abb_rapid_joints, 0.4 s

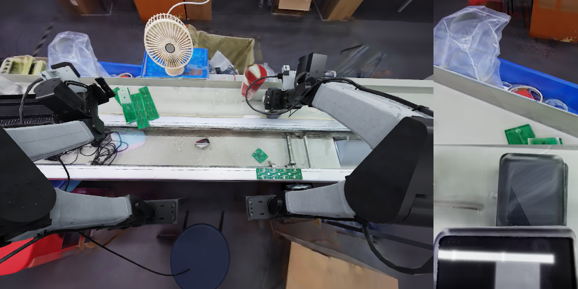R joints -7 96 61 -25 -4 -6, 399 -270 80, 50 0 -87, 1 -100 0, 85. L joints 24 98 41 42 0 0, 433 424 148, 88 39 -26, 41 -91 0, 98. Camera 63 -1 559, 31 -4 -95, -4 -100 3
T_ROB_R: MoveAbsJ [-7.5,96.0,60.7,-25.1,-3.8,-6.5], vmax, fine, tool0;
T_ROB_R: g_MoveTo 84.7;
T_ROB_L: MoveAbsJ [24.0,97.7,41.2,41.5,0.4,0.0], vmax, fine, tool0;
T_ROB_L: g_MoveTo 97.7;

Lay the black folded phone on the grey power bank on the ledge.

T_ROB_R: MoveAbsJ [-9.4,98.5,62.7,-19.7,-4.6,-6.8], vmax, fine, tool0;
T_ROB_R: g_MoveTo 69.5;
T_ROB_L: g_MoveTo 98.2;
